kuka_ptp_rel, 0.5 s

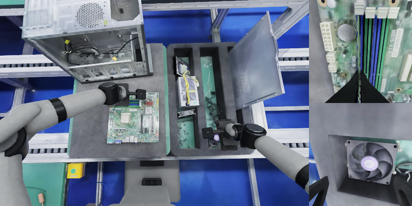R joints -80 74 -112 -105 7 16 -51, 270 -341 11, -24 0 -97, 97 2 -24, 88. L joints -83 28 -101 -89 36 39 -37, 455 111 27, 1 0 -100, -100 1 -1, 2. Torso joints 671. Base. Camera 260 -40 770, 23 1 -97, -1 -100 -1

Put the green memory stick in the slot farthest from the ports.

R: GRIP(89.0)
L: PTP_REL {A1 0.50, A2 -0.20, A3 -0.01, A4 0.31, A5 -0.20, A6 -0.08, A7 0.32}
L: GRIP(16.0)
